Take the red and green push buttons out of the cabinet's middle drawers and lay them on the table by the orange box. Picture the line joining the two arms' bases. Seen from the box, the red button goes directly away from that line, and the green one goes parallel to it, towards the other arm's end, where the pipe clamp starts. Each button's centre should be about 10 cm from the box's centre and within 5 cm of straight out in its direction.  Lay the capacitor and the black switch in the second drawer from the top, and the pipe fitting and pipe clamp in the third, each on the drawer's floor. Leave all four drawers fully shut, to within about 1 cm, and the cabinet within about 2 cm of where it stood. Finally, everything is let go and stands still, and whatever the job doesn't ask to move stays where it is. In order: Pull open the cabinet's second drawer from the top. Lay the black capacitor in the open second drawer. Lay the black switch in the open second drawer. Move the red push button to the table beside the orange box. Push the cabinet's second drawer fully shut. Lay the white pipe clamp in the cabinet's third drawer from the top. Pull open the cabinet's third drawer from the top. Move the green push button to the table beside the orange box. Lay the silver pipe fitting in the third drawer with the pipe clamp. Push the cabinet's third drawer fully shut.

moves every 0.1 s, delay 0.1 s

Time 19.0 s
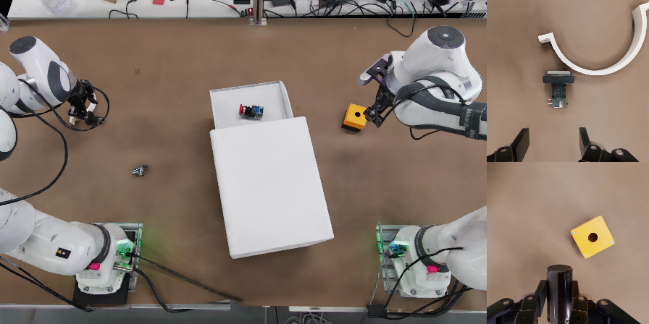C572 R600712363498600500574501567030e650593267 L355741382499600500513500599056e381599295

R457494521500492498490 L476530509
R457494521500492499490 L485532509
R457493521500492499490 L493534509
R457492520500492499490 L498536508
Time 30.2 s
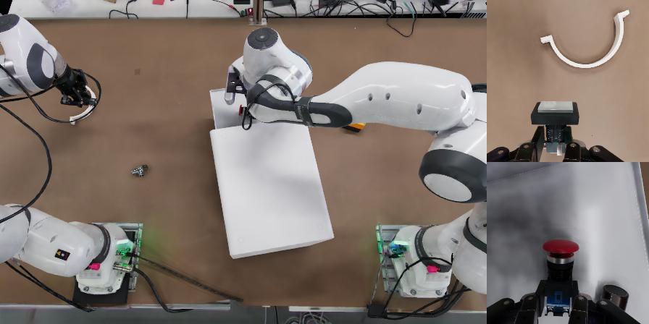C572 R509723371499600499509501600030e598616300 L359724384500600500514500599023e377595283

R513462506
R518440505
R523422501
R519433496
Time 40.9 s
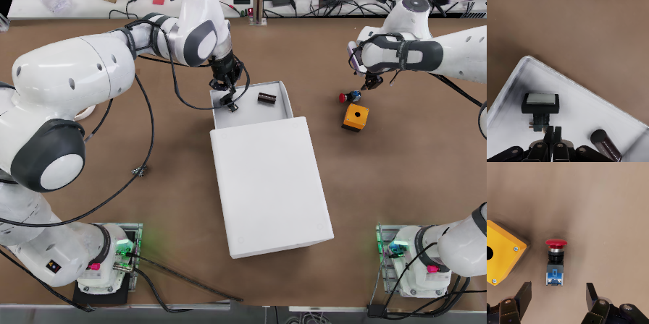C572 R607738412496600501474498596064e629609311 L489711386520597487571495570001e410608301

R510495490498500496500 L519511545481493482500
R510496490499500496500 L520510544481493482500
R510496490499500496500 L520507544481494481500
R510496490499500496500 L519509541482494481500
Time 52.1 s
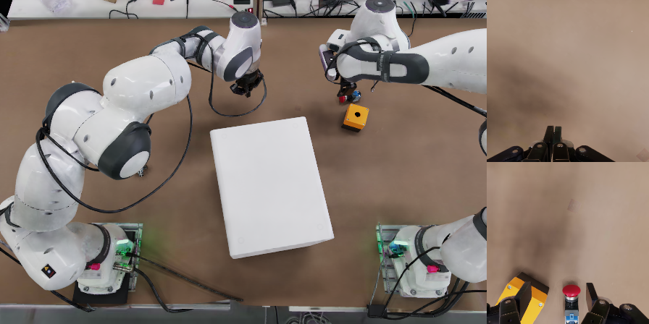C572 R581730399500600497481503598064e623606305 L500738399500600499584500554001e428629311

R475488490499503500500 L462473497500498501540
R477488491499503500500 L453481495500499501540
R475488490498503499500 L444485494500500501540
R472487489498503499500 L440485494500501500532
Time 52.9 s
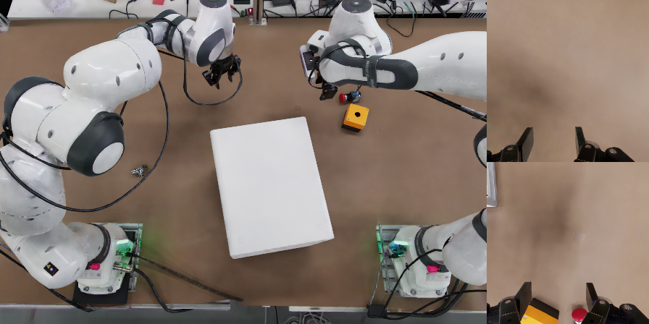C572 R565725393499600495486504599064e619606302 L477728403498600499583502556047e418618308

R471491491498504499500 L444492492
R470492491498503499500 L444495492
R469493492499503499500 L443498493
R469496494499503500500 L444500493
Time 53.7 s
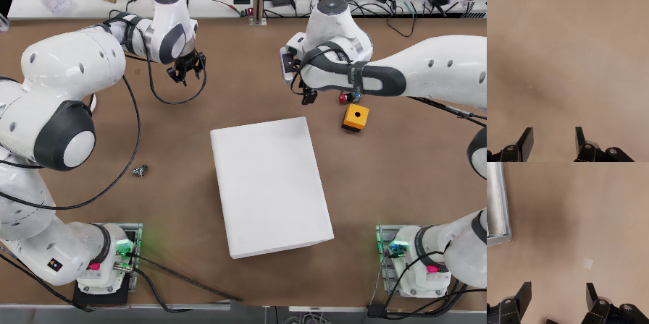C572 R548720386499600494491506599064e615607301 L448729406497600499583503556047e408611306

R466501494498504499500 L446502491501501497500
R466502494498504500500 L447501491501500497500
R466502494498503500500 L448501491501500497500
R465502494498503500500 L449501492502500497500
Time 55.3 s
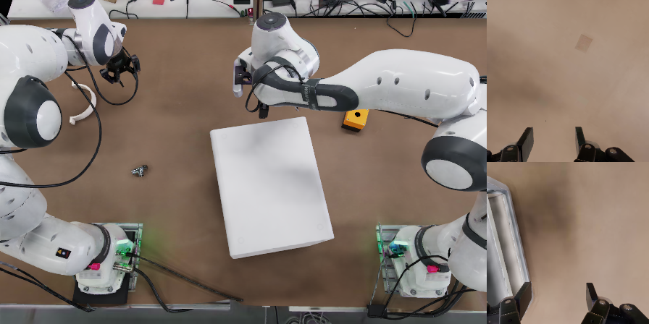C572 R513722374499600490502510600064e600618304 L387737411496600498584505554047e391608310

R489503502 L459508497502498496500
R493501503 L470508497502498496500
R495500502 L476508498503498496500
R496500501 L481508500503499496500
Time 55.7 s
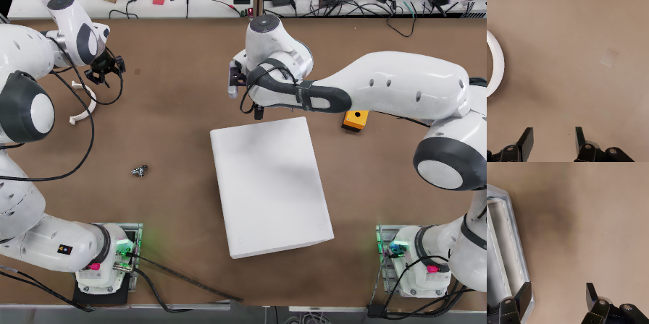C572 R511723373500599490502510599064e598620305 L374738410496600497584504555047e387609311

R496501501 L482507501503499496500
R496501501 L483506501503499497500
R496501501 L485505501503499497500
R496501501 L488504502503499497500
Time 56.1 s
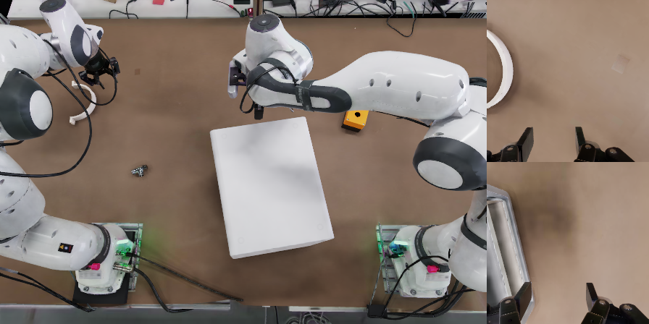C572 R511723373500599490502510599064e598620305 L368740410497600498584504554047e386609312

R496501501 L490503502503499497500
R496501501 L490503503503499497500
R496502501 L490503503503498497500
R497502500 L490503503503498496500
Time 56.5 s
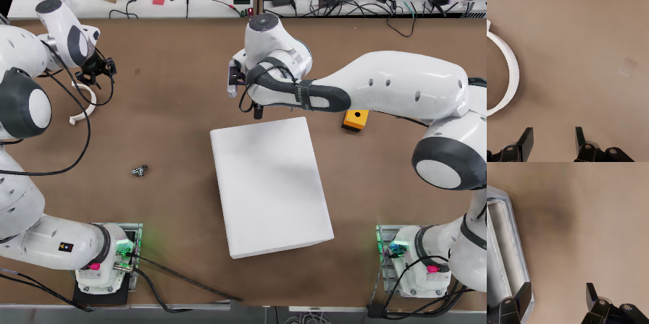C572 R510723374500599490503510599064e598620306 L365740410497600498584504554047e385610313

R498501499 L493503503503498496500
R498500499 L495503503503499497500
R499499498 L498502502502499497500
R499499498 L500502502502499497500
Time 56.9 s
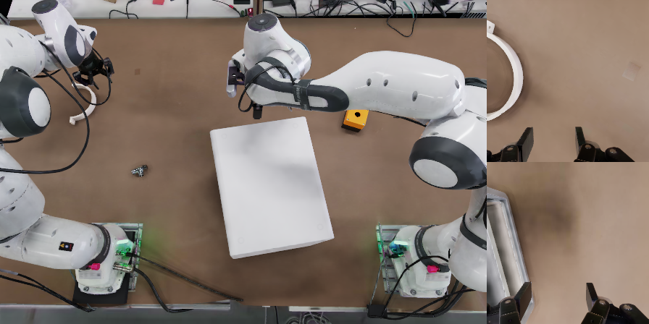C572 R510724374500599489503511599064e597621306 L363740410497600498584504555047e384610313

R499499498 L500502502502499497500
R499499498 L500502501502499497500
R499499498 L500502501502499497500
R499499498 L500501500502499497500
R499499498 L500501500502499497500
L500501500502499497500
L500501500502499497500
L500501500502499497500
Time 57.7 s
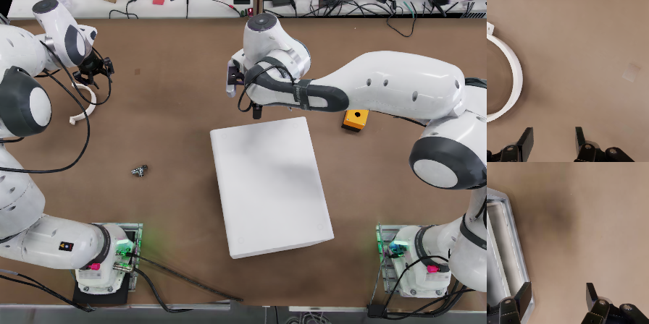C572 R510723374500599489503511599064e597621306 L363741411497600498584504554047e384610313

L500501500502499497500
hold
hold
L501501499
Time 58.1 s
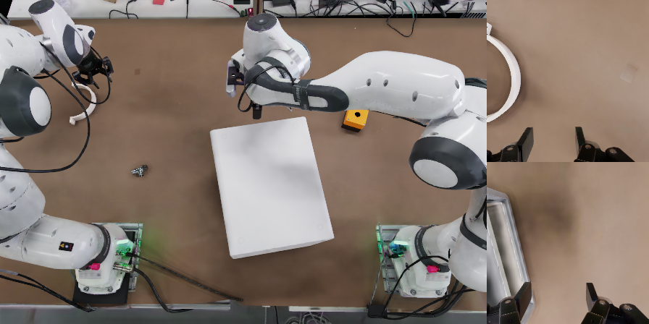C572 R509723374500599489503511599064e597621306 L363740411499600499584501555047e384610314

L501501498
L501501498
L501501498
R505501495496506497460 L489506499
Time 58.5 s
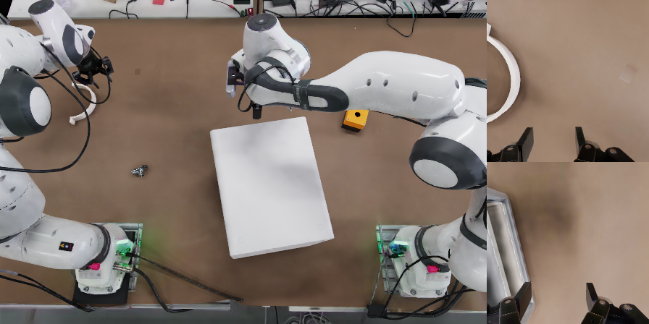C572 R509723374500599489503511599064e597621306 L363740412500600499584501555047e384611314

R510502490493513493460 L478510501
R513503487490517491460 L468513503
R512505488489520490460 L463515505
R511507489489520490467 L462515508
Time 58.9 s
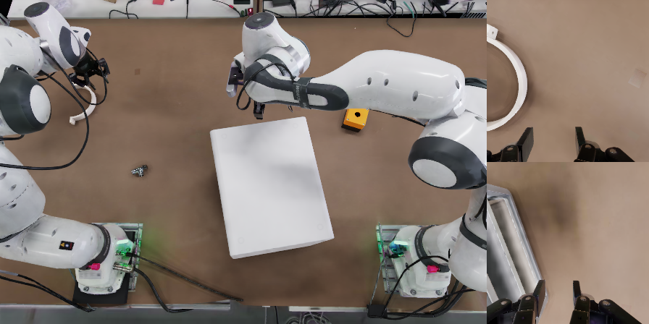C572 R513723370506598482516516597028e597622306 L357743411500600500584500555047e382612315

R510509490489521489479 L463515510
R509509490489521489492 L465515511
R508509490489521489500 L466516511
R507508491489521489500 L475521510
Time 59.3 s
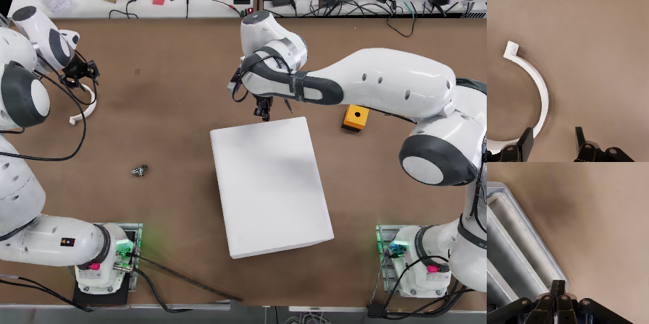C572 R518724365513594469539523589001e595626309 L345747412500600499583501555047e379615319

R506507492489521490500 L483527509
R504506494489521490500 L493534507
R502506495489522490500 L500540507
R500506496489522489500 L503534506
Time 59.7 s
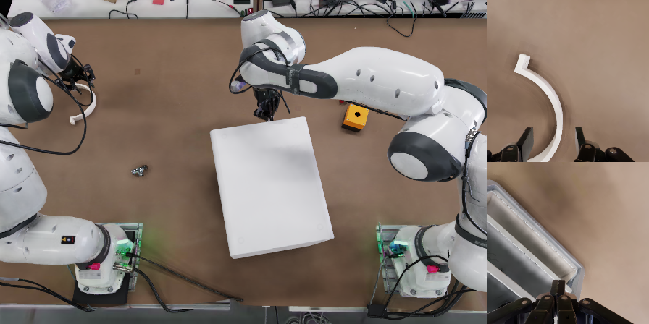C572 R521725361517588456560527576001e593631312 L339755413499600499583501555047e376620324

R499507496489522489500 L503525506
R497507497489521489500 L502515506
R496507497489521489500 L502507506
R496507498489521489500 L502503505
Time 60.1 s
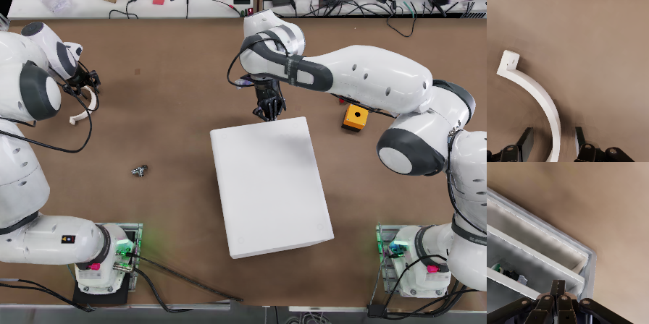C572 R523725358516580442578525557001e592639317 L339763413499600499584502555047e376625328

R495507498489522489500 L503503504
R495507499489522489500 L503503504
R494506499489522489500 L503504503
R494506498489521489500 L503504503502500499460
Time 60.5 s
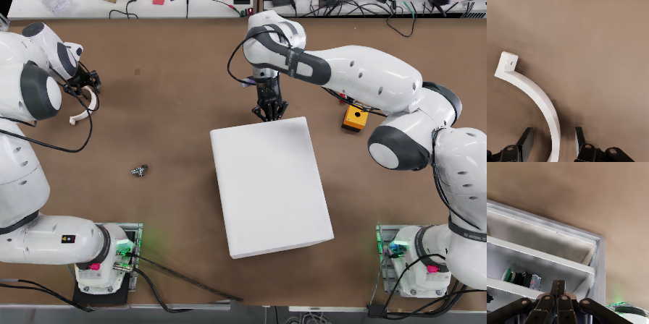C572 R523726356512571430591520536001e592647321 L339764414499600499584502555047e376626328

R494505498489521489500 L503503503502500499460
R494505497489521489500 L503502503501500499460
R494505496489522489500 L503501502501500498472
R494505495490521490500 L502501500500500498487
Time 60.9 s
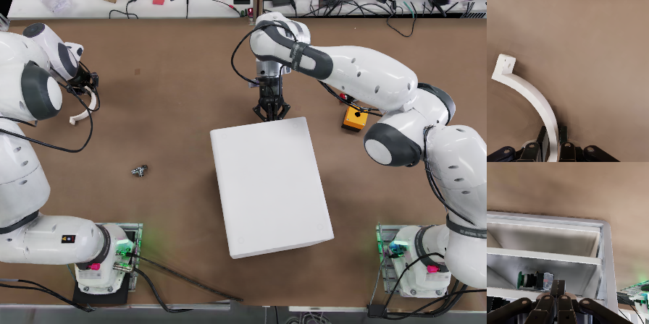C572 R523727354505561421598510514001e593653325 L339764415498600500584501555011e376626328

R495505493490519490500 L502501500500500498493
R498508487492514493500 L502501500500500498493
R499512482494510496500 L502501500500500498493
R500515478497506498500 L502501500
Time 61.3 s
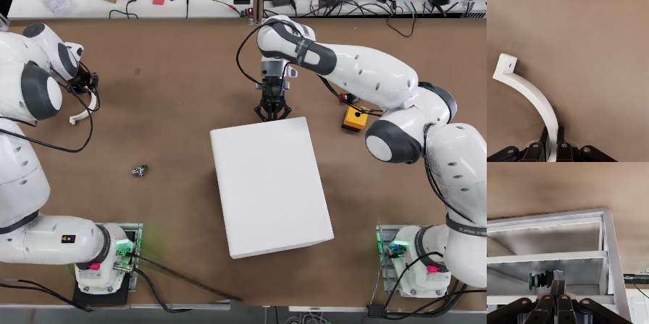C572 R522729353497554416600502498001e595654327 L339764415499600500584501555008e376626328

R500514475499505499500 L502501500
R500511474500504500500 L507487499
R501509474501503500500 L511473498
R502506479 L512469497
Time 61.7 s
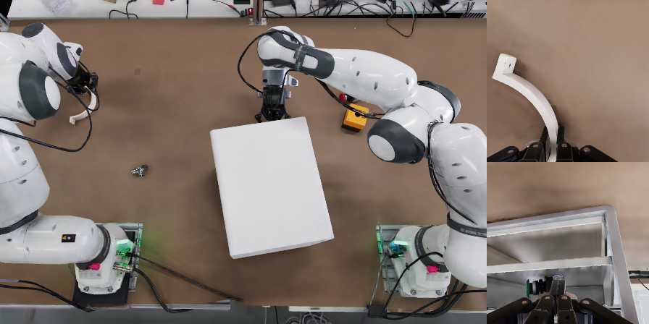C572 R522733348496552415600499495001e595651326 L339764415500600500584500555008e375626328

R503507480502502502500 L516456495
R503508481502502502500 L517450492
R504508483502502503500 L516452489
R503508485502501503500 L513456485
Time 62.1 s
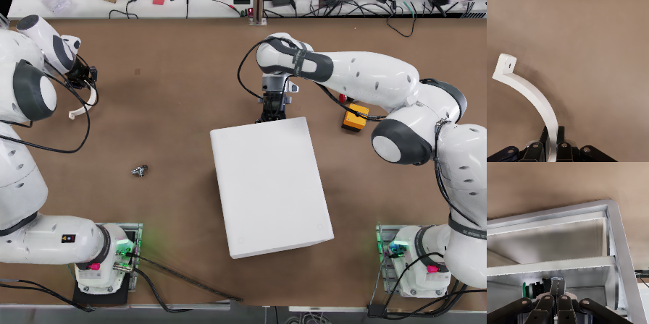C572 R523735343496552415600497494001e595647324 L342756417502600502584497554008e376622325

R502507488502501503500 L509463481498498503493
R501507491502501503500 L507469480497498503493
R501507493502501503500 L505473479497497504493
R501506494502502503500 L504476480497498504493
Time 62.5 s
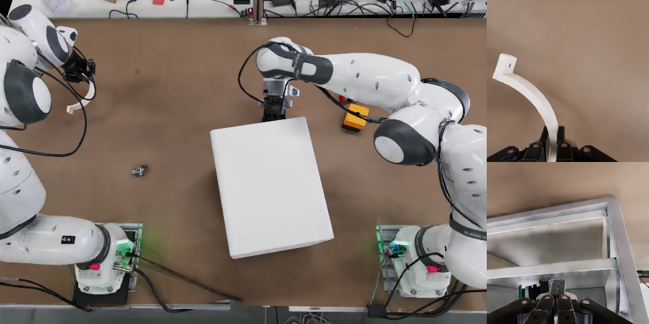C572 R523736341496552414600497494001e595645323 L345747418503600503584495553008e377618321

R501506495502502503500 L503478481497498504493
R500505495502501503500 L503480481497498504493
R500506494502501503500 L501483481496498504493
R500509494502501503500 L500486482496498504493
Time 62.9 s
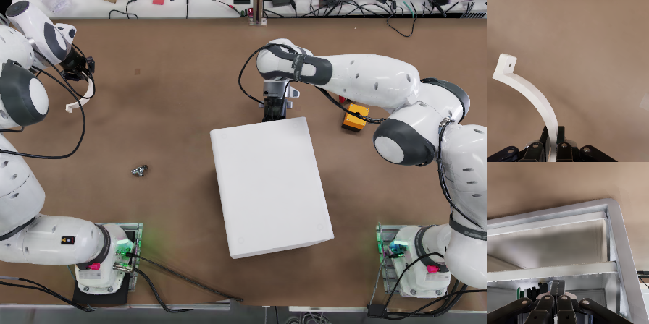C572 R523737340496552414600497494001e595645323 L347744417504600503585495553008e378616320

R500510493502501503500 L500488482497498504493
R500509494502501503500 L499489483497497504493
R500507495502501503500 L499489483497497504493
R499506496502501503500 L499489484497498504493
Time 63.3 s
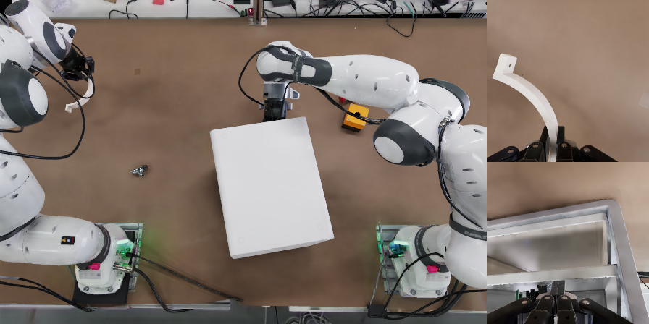C572 R524738340496551414600497494001e595645323 L347743417504600503584495553008e378615319

R499505497502501503500 L499489484497498504493
R499505497502501503500 L499489484497498504493
R499505497502501503500 L499489484497498504493
R499505497502501503500 L499489484497498504493
R499505497502501503500 L499489484497498504493
R500504496502501503500 L500489486498498504493
R502502496 L501491489499499503493
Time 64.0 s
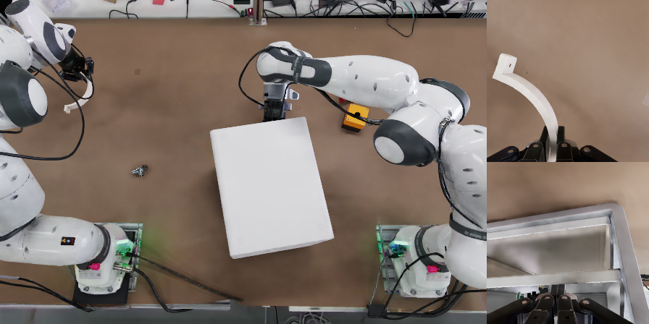C572 R523740340495552415600499494001e595644323 L346742415502600501584498554008e378614318

R503500497 L501495493
R503499498 L500499496
R502499499 L498501498
R502500499 L498502500
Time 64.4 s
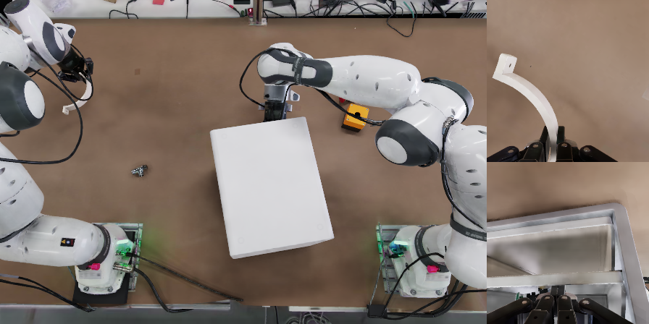C572 R523740339494553415600501493001e595643322 L347740413500600500584499554008e379612316

L498501501
L499500502
L499500502
L499500502
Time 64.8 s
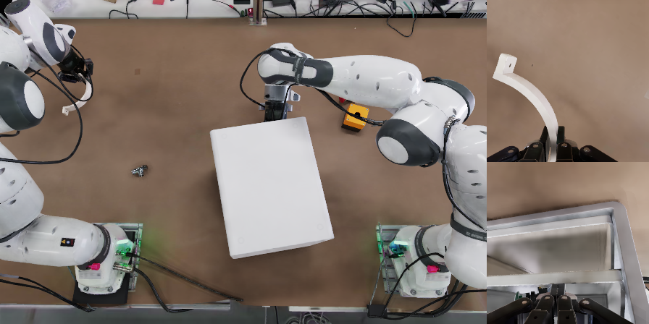C572 R523740339494553415600501493001e595642322 L347740412500600500584500555008e379612316

L499500502
L499500502
L499500502
L499500502
L500500502
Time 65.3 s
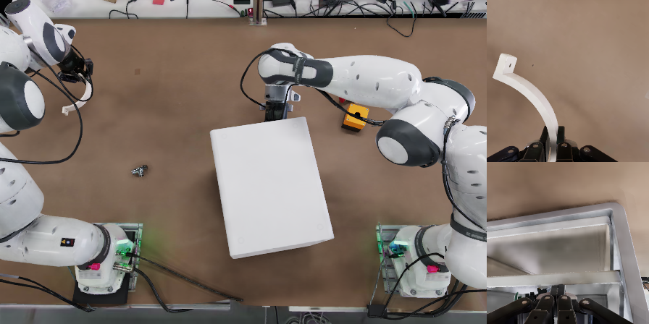C572 R524740339494553415600501493001e595642322 L347740412500600500584500555008e379612316

L500501502
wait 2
R500505500
R500510500
R499510506
R499508513
R496507523508500499500
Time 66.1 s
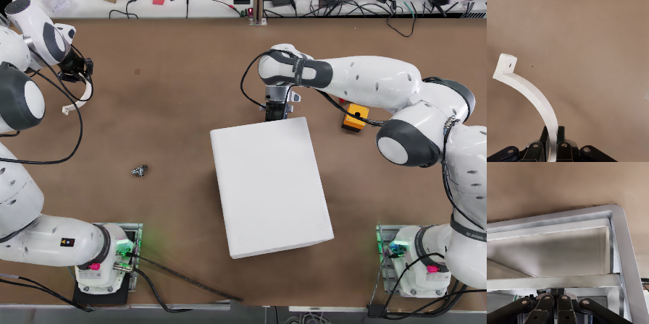C572 R524741339494553416600501493001e595642321 L347740413500600500584500555008e379612316

R495508532516500498500
R492509543524500497500
R492509549529499496500
R493508551531498495500
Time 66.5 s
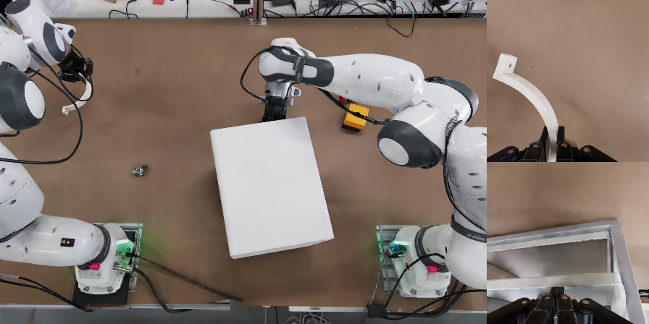C572 R522741346492564423600503491001e595640320 L347740413499600501584500555008e379612316

R495508550531499494500
R496508549524492498500
R497508548517485501500
R497508550512479504500
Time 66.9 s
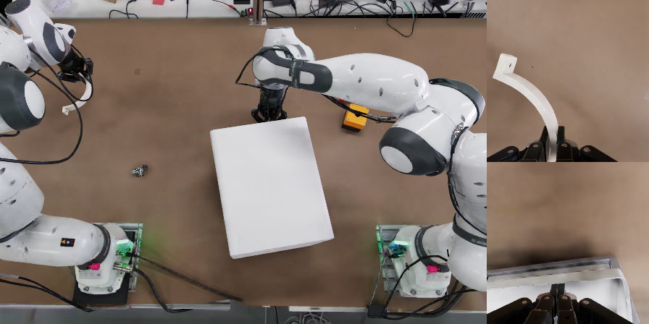C572 R519741360494582443600504496001e593636316 L347740413499600500584500555008e379612316

R495510557510475505500
R495512554508478505500
R495513548507481504500
R496514542507484504500
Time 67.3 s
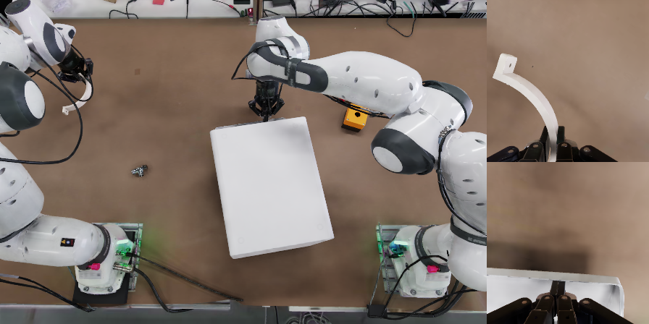C572 R517741371499587451598511518001e591641318 L347740413499600500584500555008e379612316

R498512538507485504500
R499510536508485505500
R499509535509485506500
R498508536510486507500
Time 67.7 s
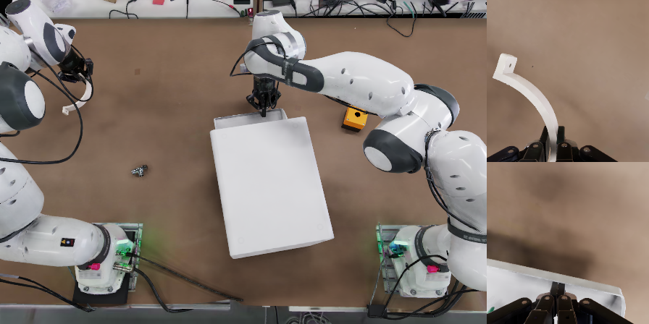C572 R516742379500590457593516533001e590648320 L347740413499600500584500555008e379612316

R498509536510486507500
R498508536510486507500
R498509535509486506500
R497509535509487506500
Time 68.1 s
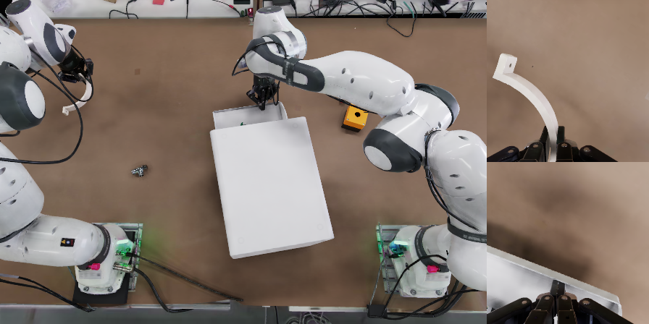C572 R515742386498594465586520547001e591648321 L347741413499600500584500555008e379612316

R497509535509487506500
R497508532509487505500
R497507528508486505500
R497507525508486504500
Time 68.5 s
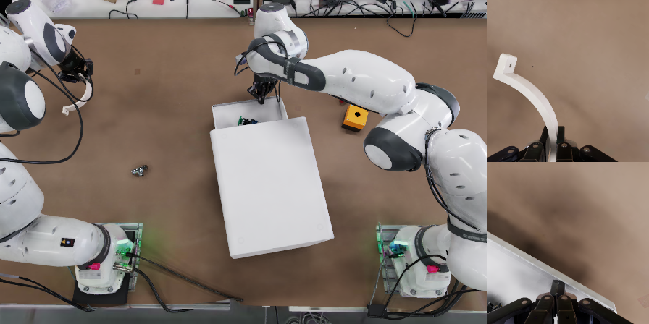C572 R514743393495596472577521560001e591648321 L347741413499600500584500555008e379612316

R497506523507486504500
R498506520507482504500
R499507518506478503500
R500492515506478503500
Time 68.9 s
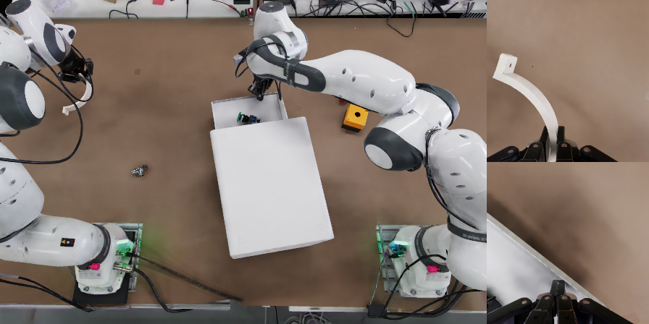C572 R513743396495597477565520573001e591648321 L347741413499600500584500555008e379612316

R500477513505479502500
R499465509505481502500
R500456503505482501500
R501456489503482500540
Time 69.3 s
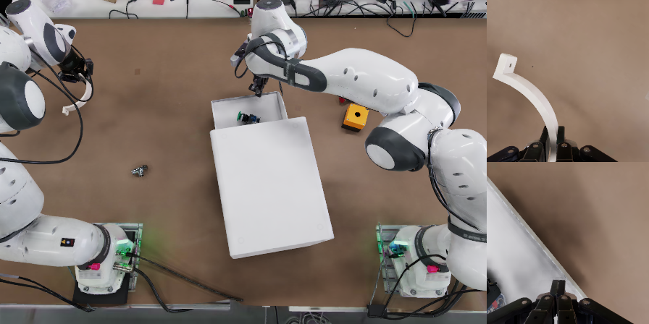C572 R512737398496598482547518586001e591646321 L347741413499600500584500555008e379612316

R502460477502481499540
R503468467502481498540
R503474461503481498540
R503484460503482498538
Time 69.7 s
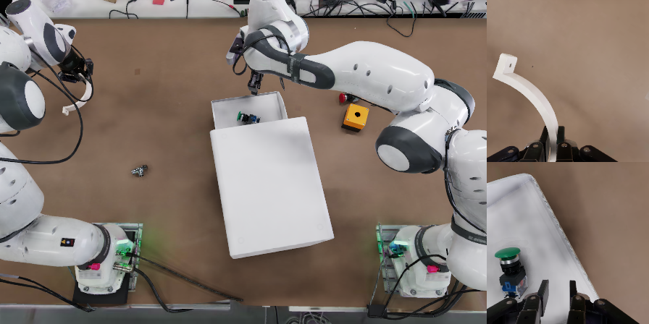C572 R509725393495599484530516594031e593638317 L347741413499600500584500555008e379612316

R504492463504484498527
R505498470503487498515
R506503477503489498500
R506506483503491498500
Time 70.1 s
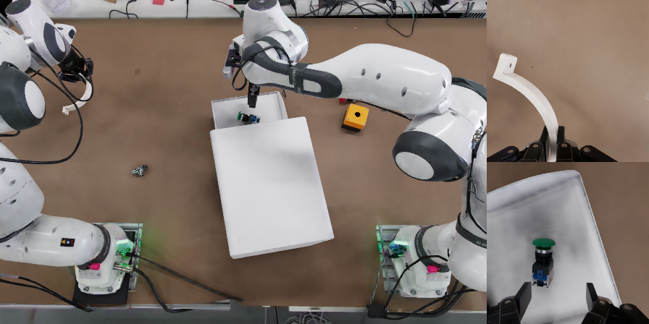C572 R507721382497599486515515598064e595628311 L347740413499600501584500555008e379612316

R506506488503492498500
R505505491503494498500
R504504493503494499500
R503502494503495499500
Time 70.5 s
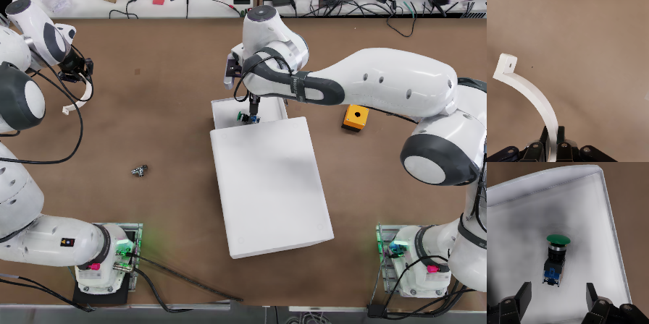C572 R508723377498599486509514599064e596624308 L347740413499600501584500555008e379612316

R502502495503495499500
R502501494503495498500
R502501497503496498500
R502500500503497498500
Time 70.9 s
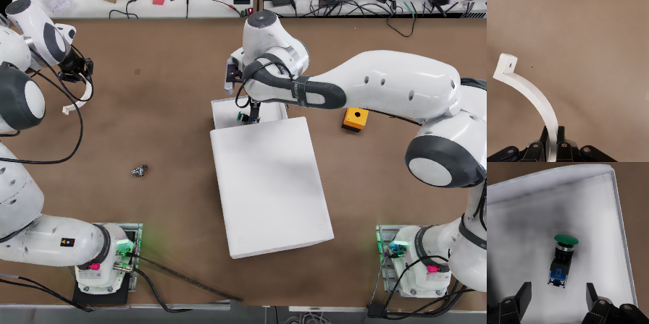C572 R508724374498599487505513599064e596623307 L347740413499600501584500555008e379612316

R502499503503498498500
R502499505503498499500
R502499505502499499500
R502499505
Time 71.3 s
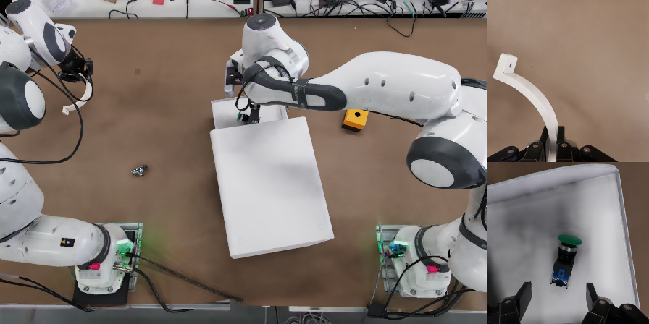C572 R507724373498599487504513599064e597622306 L347740413499600501584500555008e379612316

R503499505
R502499505
R502499505
R502499505
R502499505
R502499505
R502499504
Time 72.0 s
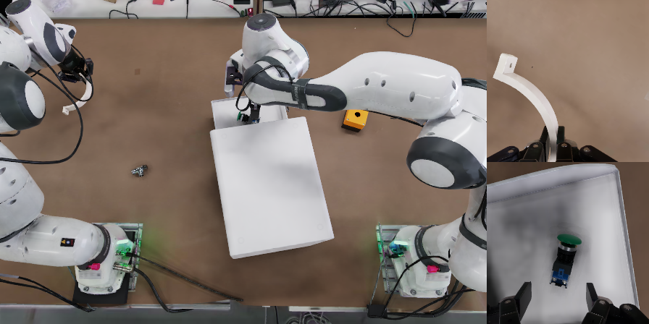C572 R508724373498599488504512599064e597622306 L347740413499600501584500555008e379612316

R501499503
R500499503
R500499502
R500499502
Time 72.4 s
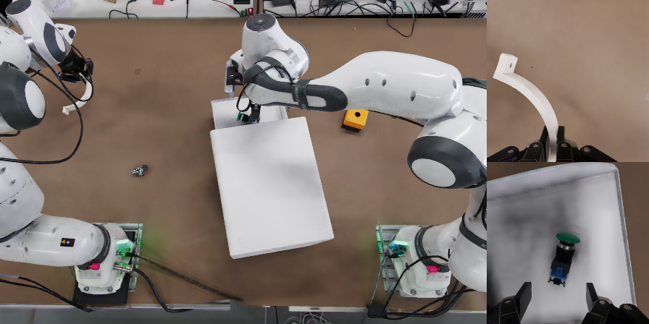C572 R508724374499599489503511599064e597622307 L347741413499600501584500555008e379612316

R500499502
R500499502
R500499502
hold
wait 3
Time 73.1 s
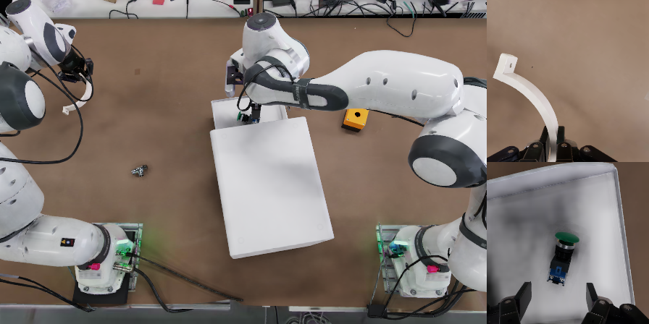C572 R508724374499599489502511599064e597622307 L347741413499600501584500555008e379612316

hold
R497505497500508499500
R495509494500516499500
R495518492500519500500
